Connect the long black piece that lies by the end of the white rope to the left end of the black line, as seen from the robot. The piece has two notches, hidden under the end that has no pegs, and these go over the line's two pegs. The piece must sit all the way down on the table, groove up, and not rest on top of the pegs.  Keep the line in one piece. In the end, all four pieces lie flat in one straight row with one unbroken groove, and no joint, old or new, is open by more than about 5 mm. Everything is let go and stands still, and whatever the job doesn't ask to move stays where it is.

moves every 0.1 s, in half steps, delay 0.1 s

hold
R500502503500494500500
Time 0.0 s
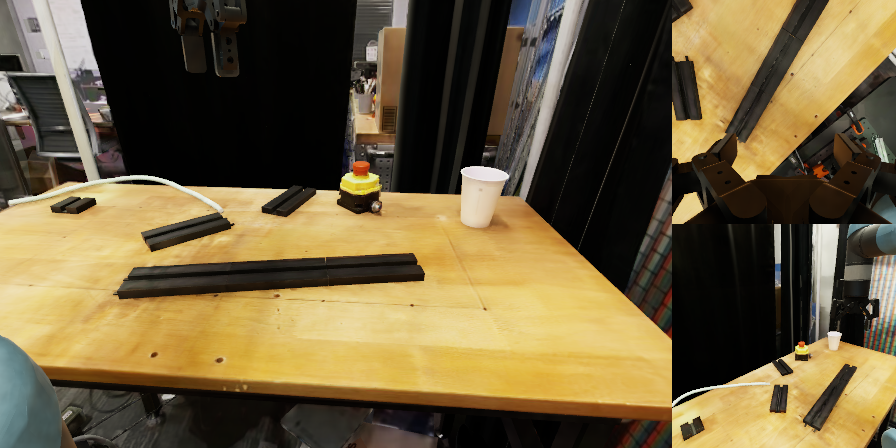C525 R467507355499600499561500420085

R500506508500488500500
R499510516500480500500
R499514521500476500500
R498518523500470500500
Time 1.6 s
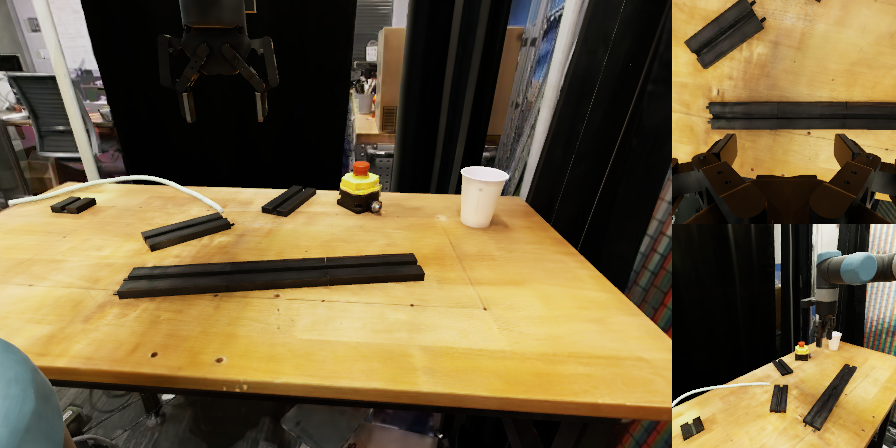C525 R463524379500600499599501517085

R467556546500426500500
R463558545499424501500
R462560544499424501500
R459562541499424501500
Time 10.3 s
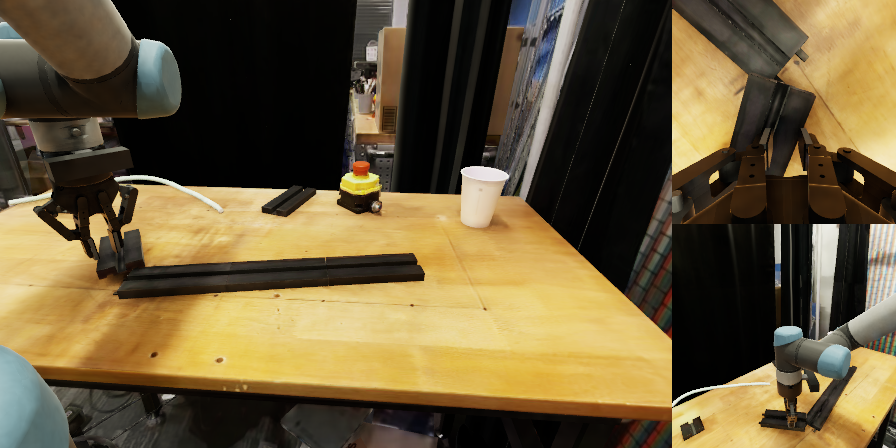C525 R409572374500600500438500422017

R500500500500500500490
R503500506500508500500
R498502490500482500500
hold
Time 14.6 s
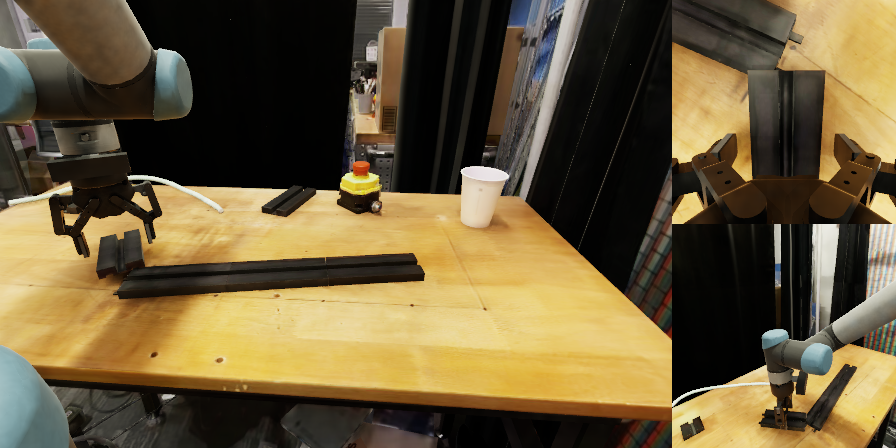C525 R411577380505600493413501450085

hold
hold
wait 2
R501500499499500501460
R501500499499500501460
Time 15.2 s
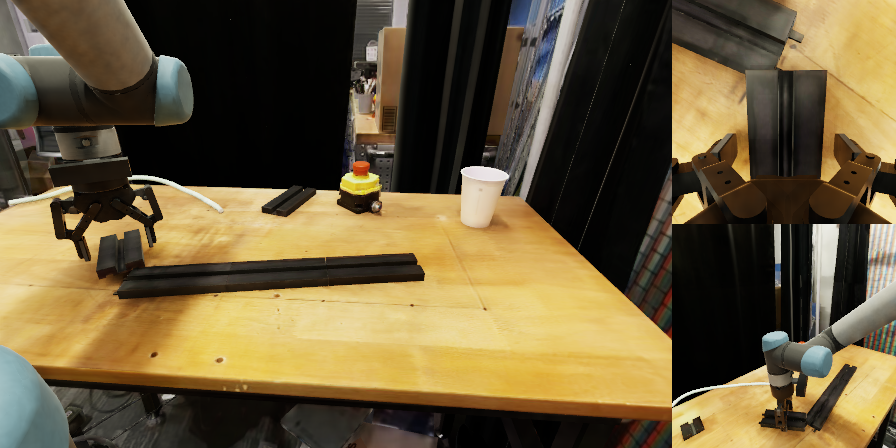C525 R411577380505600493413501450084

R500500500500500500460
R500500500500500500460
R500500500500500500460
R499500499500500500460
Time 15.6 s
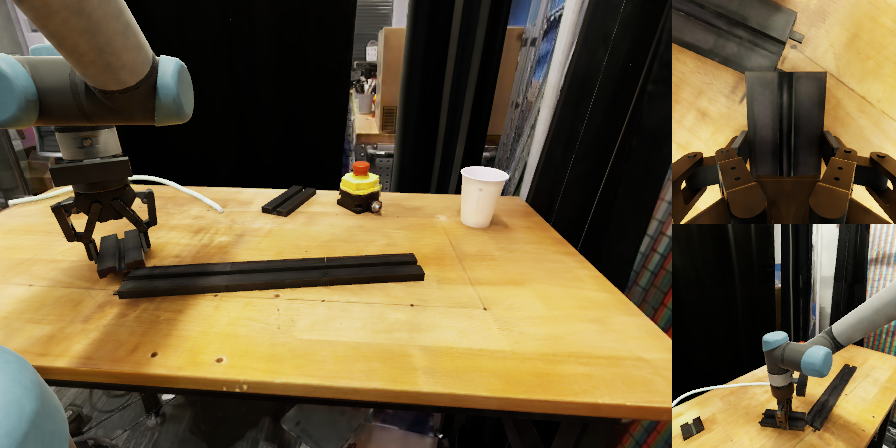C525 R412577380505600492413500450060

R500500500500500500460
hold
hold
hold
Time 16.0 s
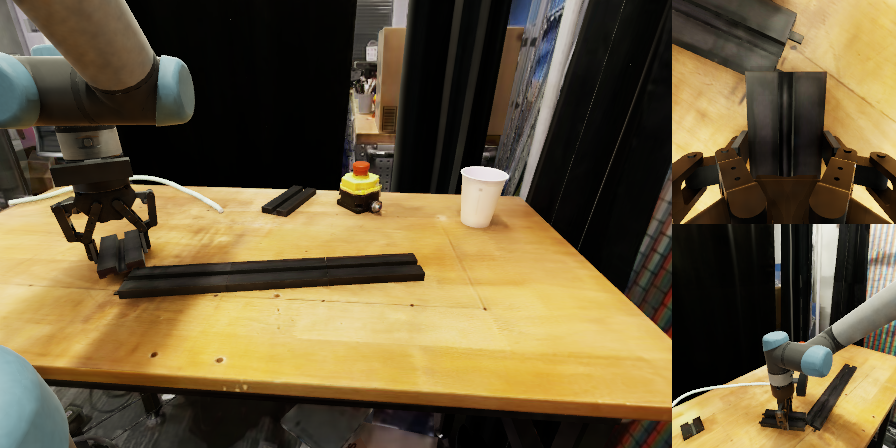C525 R412577380505600492413500450060

hold
R500492500
R500486500
R499478499
R497474497
R497474494
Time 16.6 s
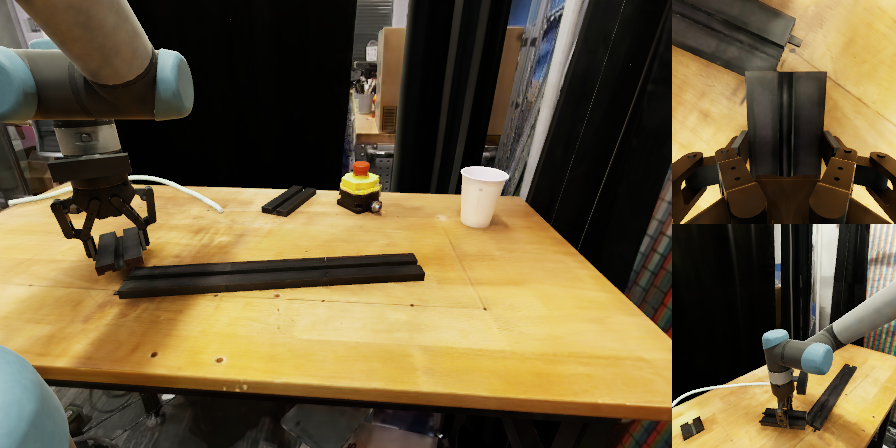C525 R412575380505600492413500450060

R496478493
R496486496
R496492499
R499496501
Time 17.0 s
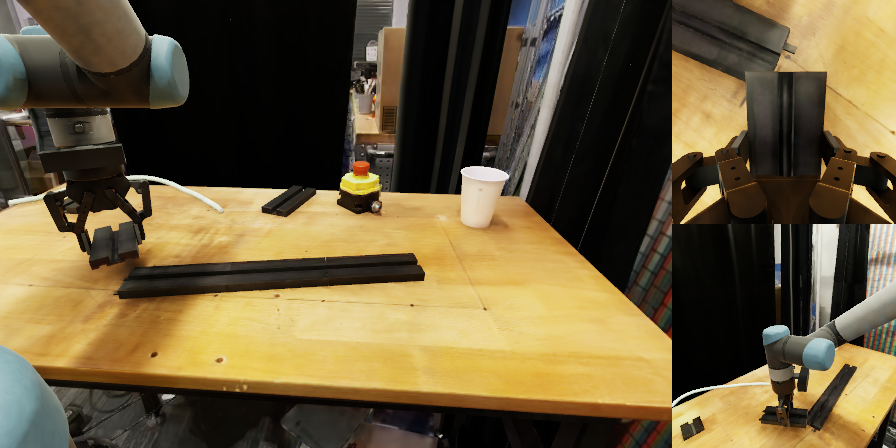C525 R411572379505600492413500450060

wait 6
R499500499500498500490
R498500496501492501490
R495502490501480501490
R494502483502470504490
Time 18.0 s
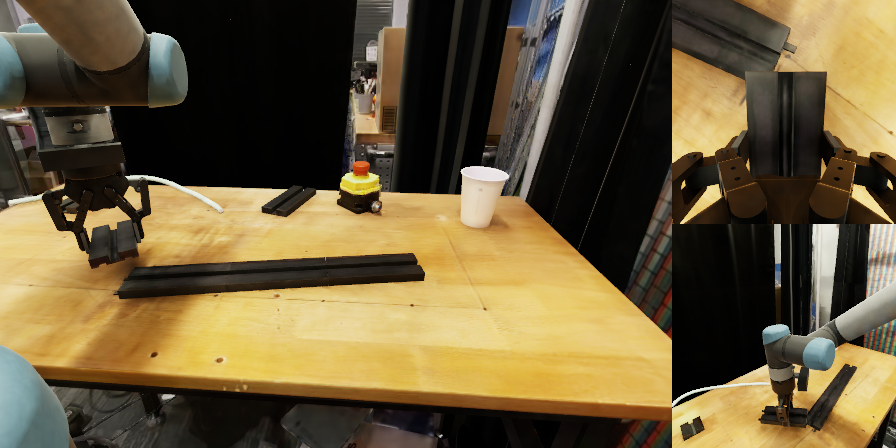C525 R411572378505600493415500448060

R492504479502462504490
R491504475500454506490
R488506472502448504490
R488506469502442504490
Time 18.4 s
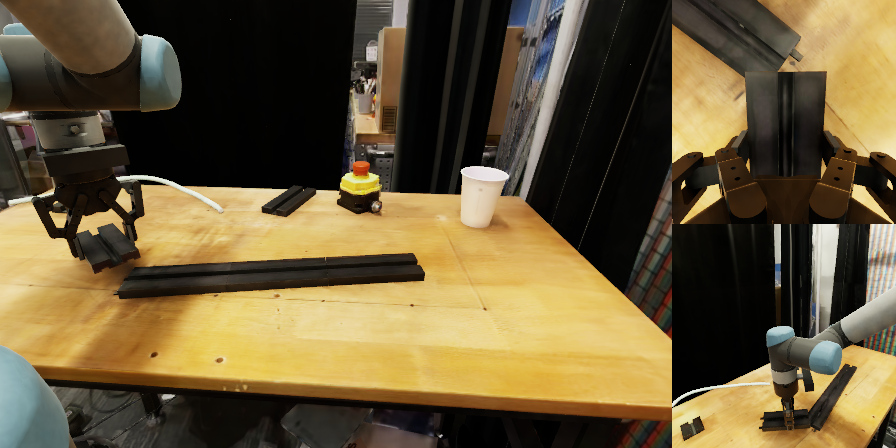C525 R409572375503600494430498428060

R488506466503442506490
R489506465503440506490
R488506466503440506490
R489506468502440504490
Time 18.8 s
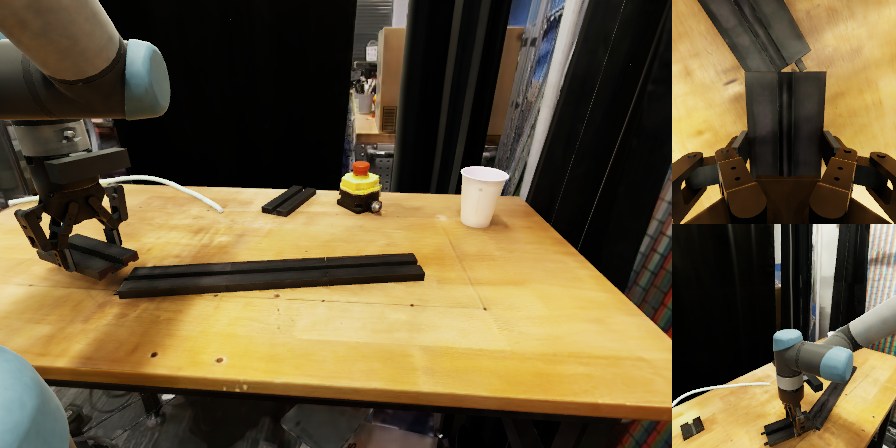C525 R407573368502600498466498406060

R491506469502444504490
R491506469503448503490
R492506473503456503490
R492506479501462501490
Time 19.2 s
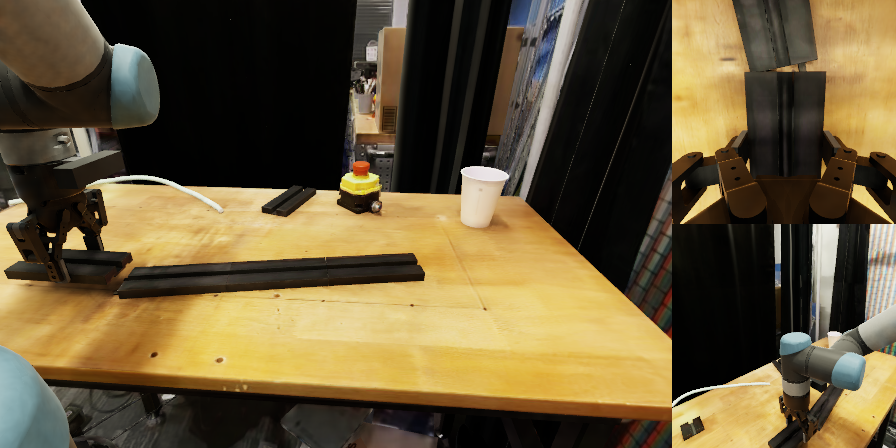C525 R406573364500600499495499400060

R495506485501472501490
R497504489501482501490
R498504493500492500490
R498502496
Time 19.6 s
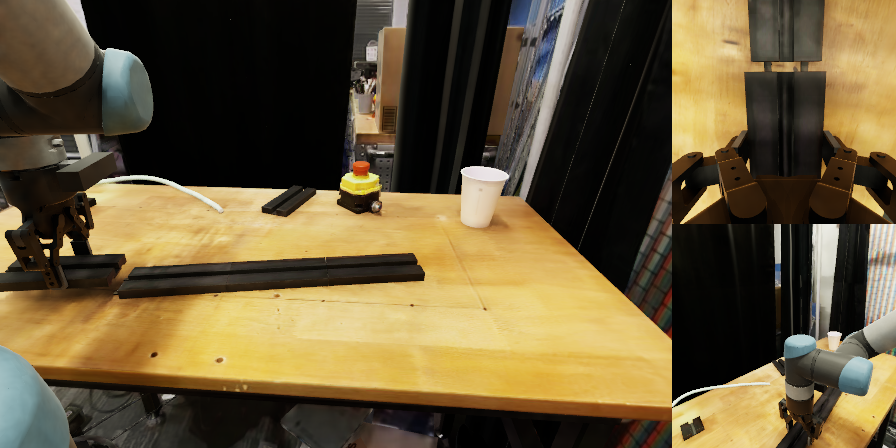C525 R405574362500600500511500401060

R500504497
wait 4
R503506500
R507508501500502500490
R509510503
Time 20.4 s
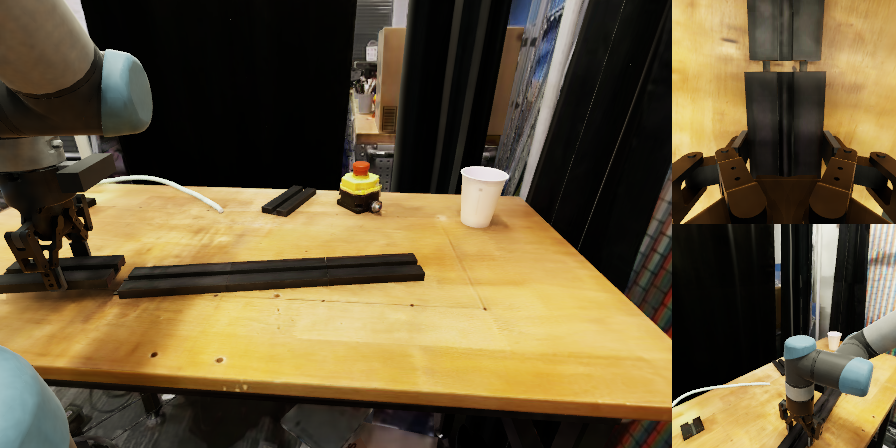C525 R405574361500600500512500401060

R509508503
R506508500
R506508500
R503508500
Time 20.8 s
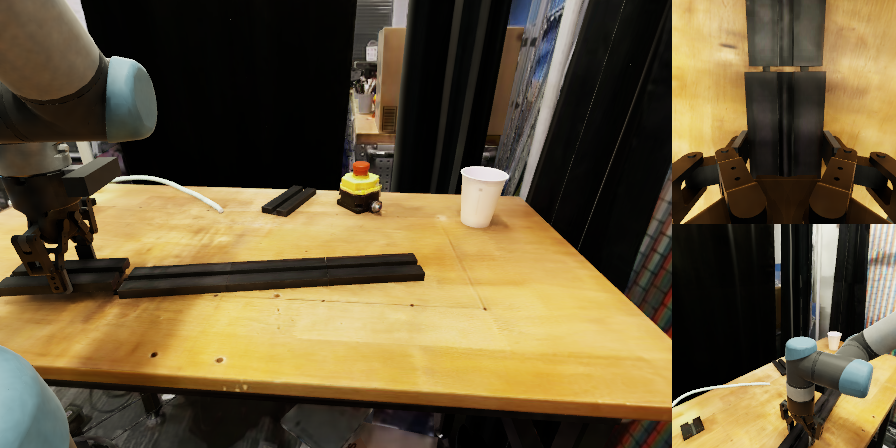C525 R406576361500600500511500401060

R503508500
R503508500
R503508500
R503506500
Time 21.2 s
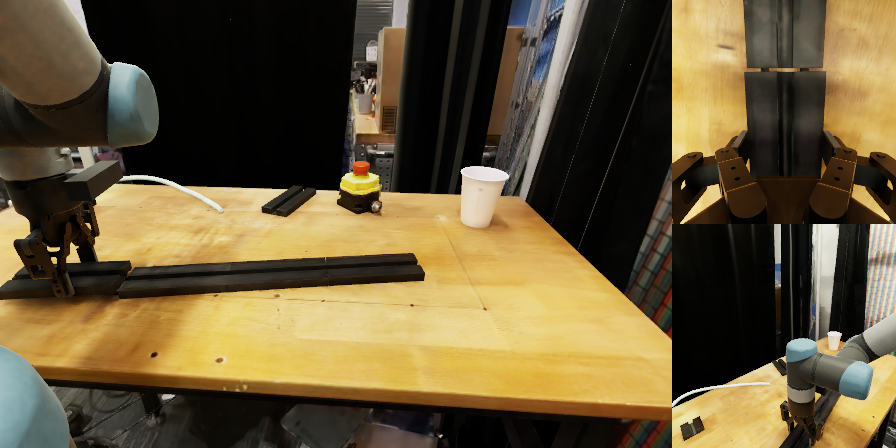C525 R406577362500600500511500401060

R503506500
R503506500
R501508501
R500506500
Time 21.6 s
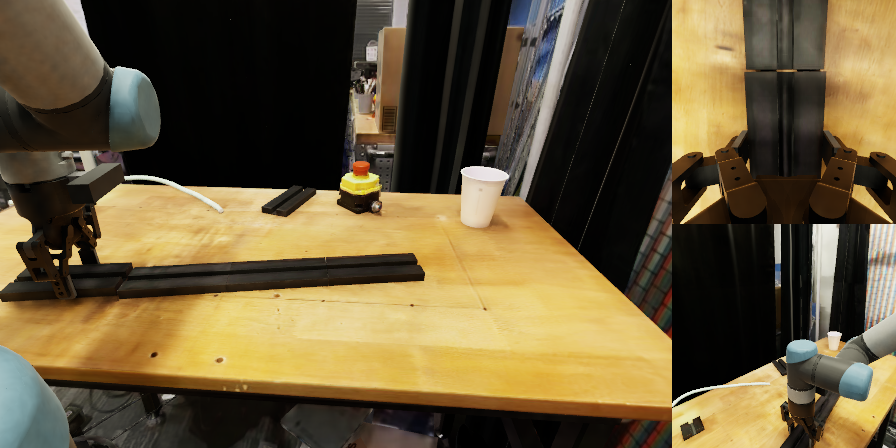C525 R407578362500600500511500401060

R500506500
R501506499
R500506500
R500506500
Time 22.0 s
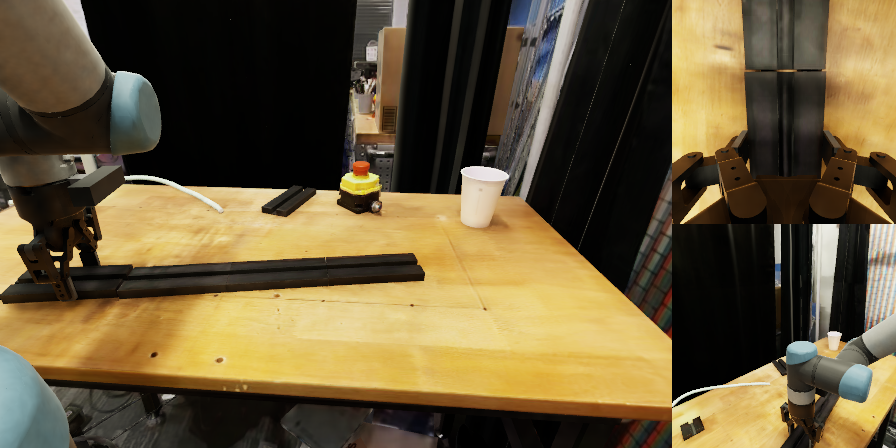C525 R407579361500600500511500401060

R500506500
R500504500
hold
hold
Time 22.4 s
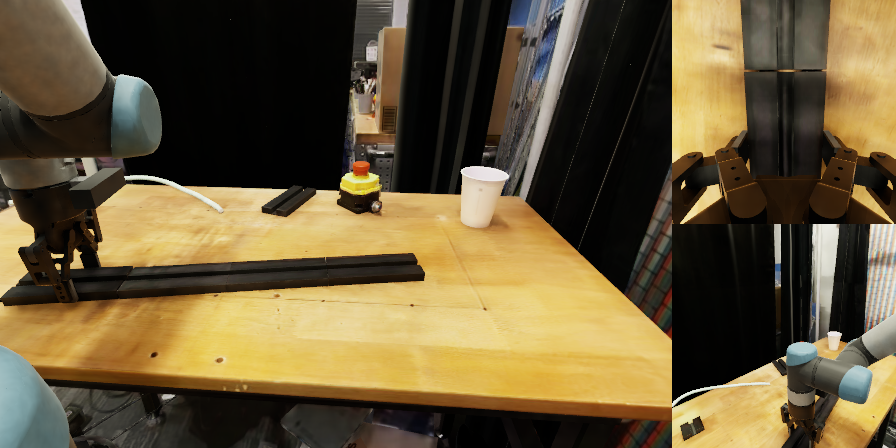C525 R407579362500600500511500401060

hold
R500502500500502500525
R500502500500502500525
R500500500500502500525
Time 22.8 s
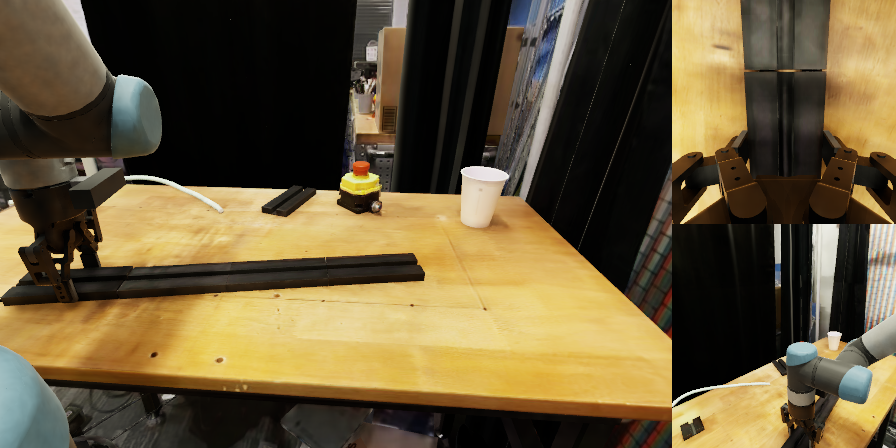C525 R407579362500600500511500401064

R501500499500500500518
R501496499500500500506
R500492500
R499472501
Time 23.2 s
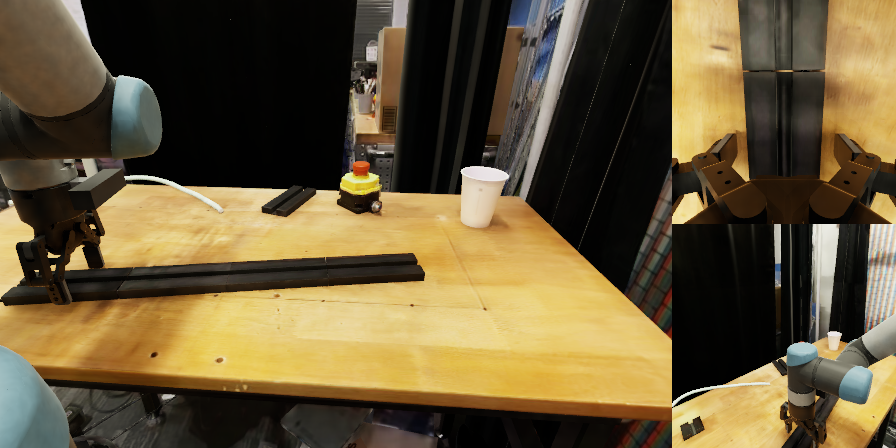C525 R407579361500600500510500401085

R500452503
R500424503
R500410503
R500404503
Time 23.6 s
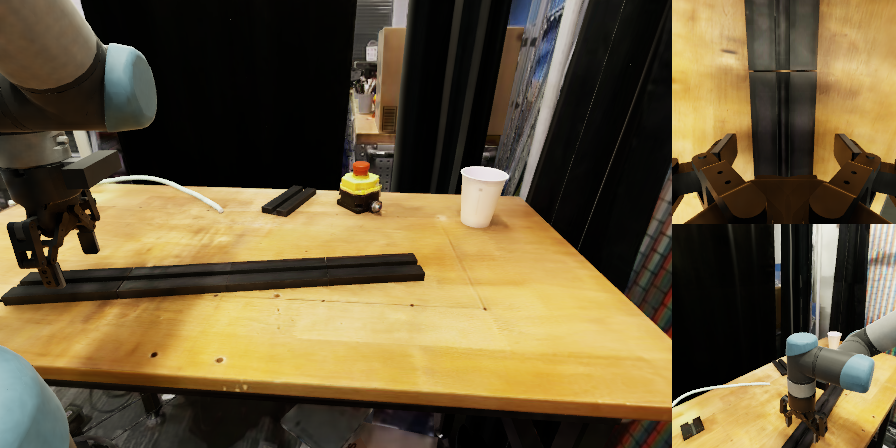C525 R407569361500600500510500401085

R500408503
R500432503
R500452503
R500478503
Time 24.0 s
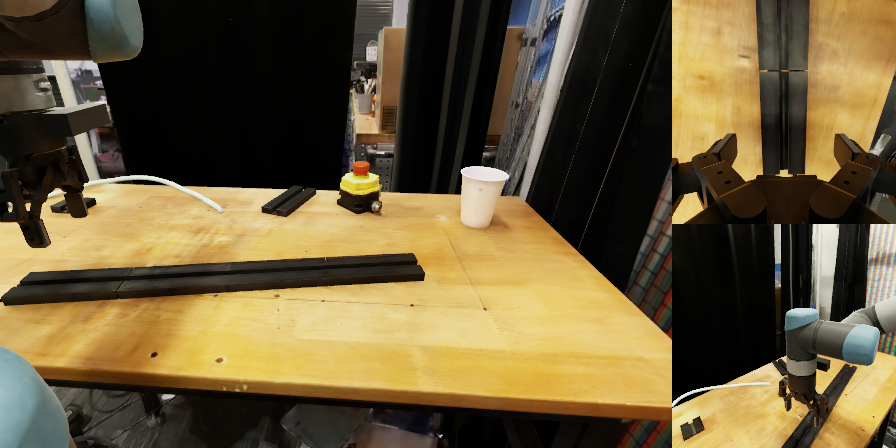C525 R407556361500600500510500401085

R500488503
R500496503
R500496503
R499496501
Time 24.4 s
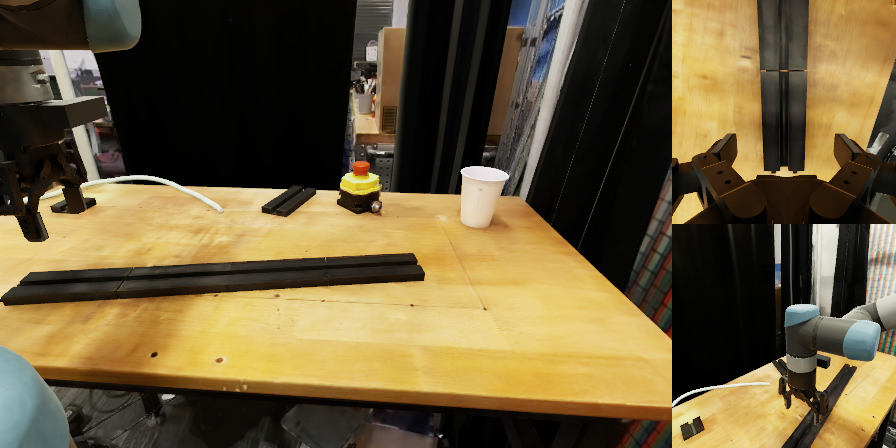C525 R407555361500600500510500401085

R499496501
hold
hold
hold
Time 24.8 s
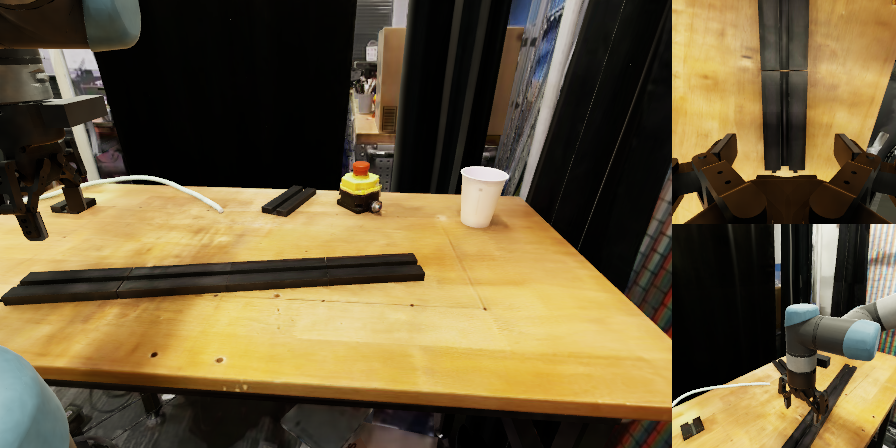C525 R407555362500600500510500401085

hold
hold
hold
hold
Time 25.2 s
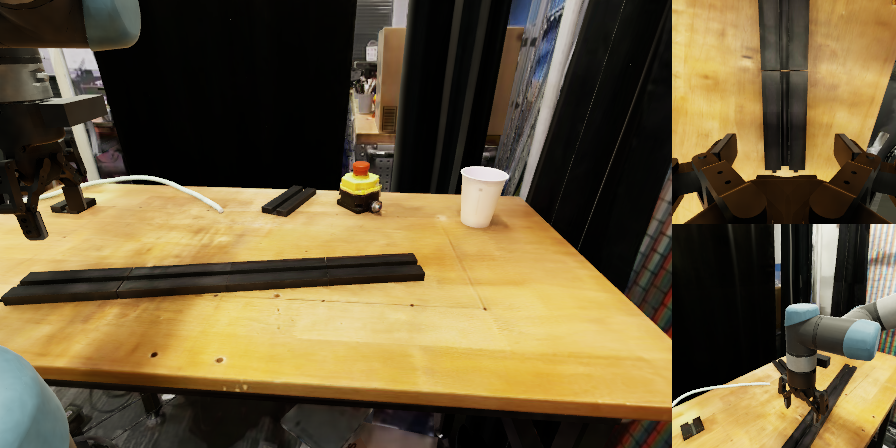C525 R407555362500600500510500401085

hold
hold
hold
hold
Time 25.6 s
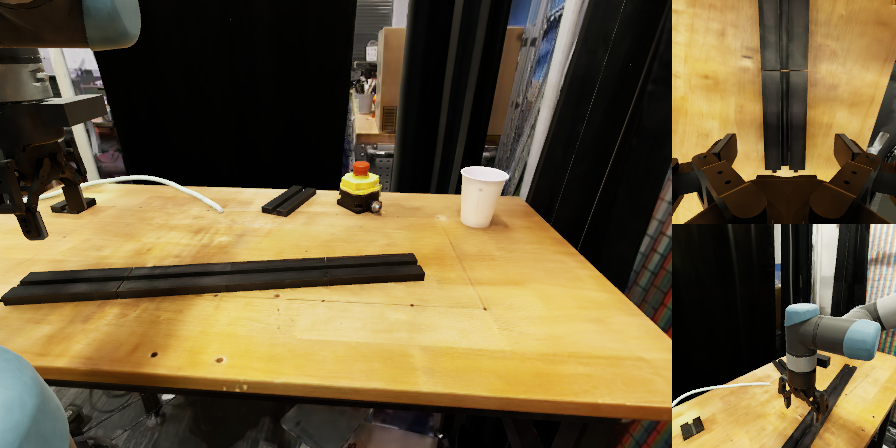C525 R407555362500600500510500401085

done
